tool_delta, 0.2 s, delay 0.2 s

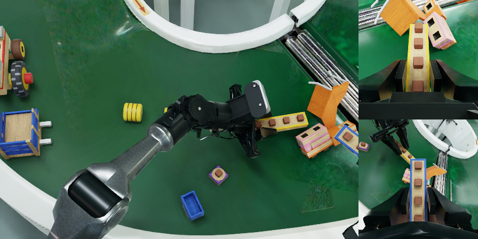R 351 819 323, -33 66 68, 62 -39 68, 31. L 201 953 446, 79 58 17, 19 3 -98, 31. Camera 1019, 0 90 43, 100 0 0

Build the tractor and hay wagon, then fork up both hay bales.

R539451523515501491469 L515537428490495540469
